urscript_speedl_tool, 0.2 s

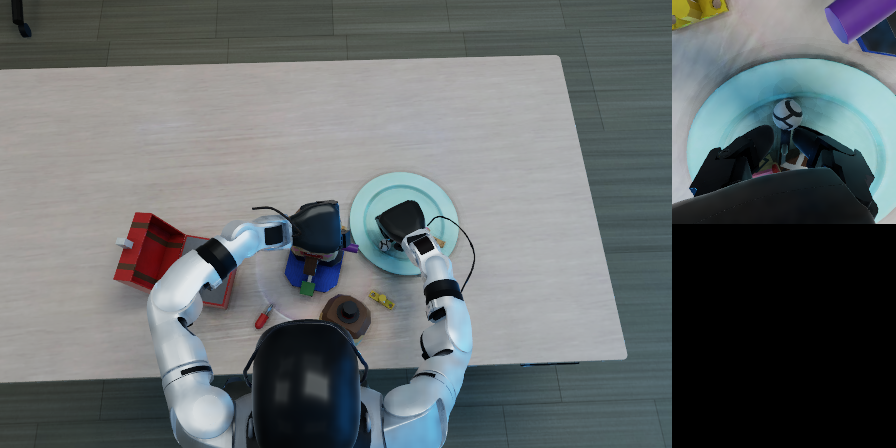R 130 1031 340, 3 100 -1, -66 3 75, 16, tips -8 71 129, -8 92 127, -47 40 57. L -15 904 313, 10 90 43, 98 -2 -20, 12, tips 1 74 121, 1 92 126, 45 46 56. Camera 1064, 0 94 34, 100 -1 0

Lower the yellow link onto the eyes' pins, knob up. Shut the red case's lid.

speedl(in_tool([0.001, 0.001, -0.037, 0.00, 0.00, 0.00]), a=5) # right
rq_move(197) # right
set_thumb([0.000, 0.000, 0.000]) # right
set_index([0.000, 0.000, 0.000]) # right
set_middle([0.000, 0.000, 0.000]) # right
speedl(in_tool([0.015, 0.000, -0.031, 0.00, 0.00, 0.00]), a=5) # left
rq_move(206) # left
set_thumb([0.000, 0.000, 0.000]) # left
set_index([0.000, 0.000, 0.000]) # left
set_middle([0.000, 0.000, 0.000]) # left
